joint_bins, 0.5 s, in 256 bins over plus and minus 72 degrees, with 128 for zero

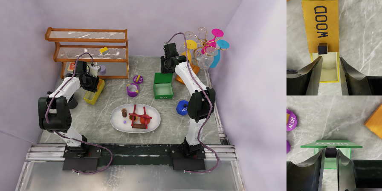R joints 18 112 104 -46 8 10, 472 -175 175, 60 5 -80, 9 -100 0, 18. L joints 0 95 66 -33 11 18, 376 281 92, 47 -21 -86, -36 -93 3, 30. Camera -156 5 976, 48 -4 -87, 0 -100 5

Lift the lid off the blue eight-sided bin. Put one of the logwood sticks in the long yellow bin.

128 127 129 123 128 129 97 108 113 144 99 151 154 85
